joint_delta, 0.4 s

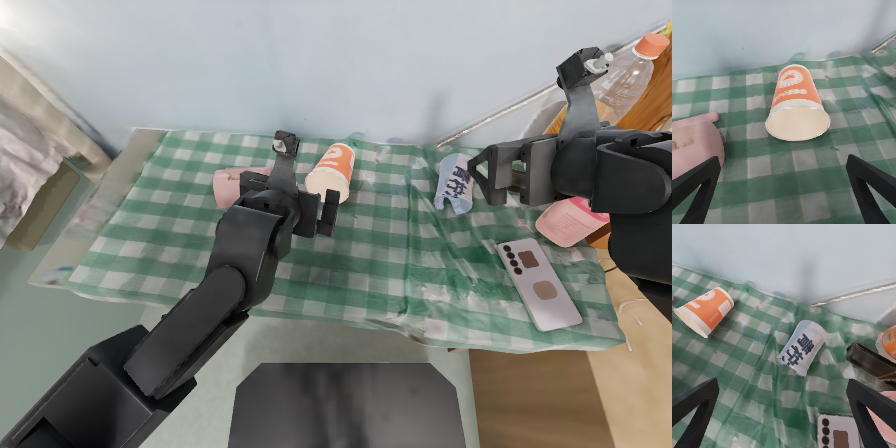R joints -18 41 31 -136 -29 -37 77, 486 -200 226, 72 19 -67, 26 -97 0, 99. L joints 8 -18 -40 117 8 29 -59, 513 82 123, 79 -21 -57, -27 -96 -1, 99. Torso joints 116. Base. Camera 220 23 521, 50 0 -87, 0 -100 0

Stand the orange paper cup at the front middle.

L511519494443513491539500 B500500500
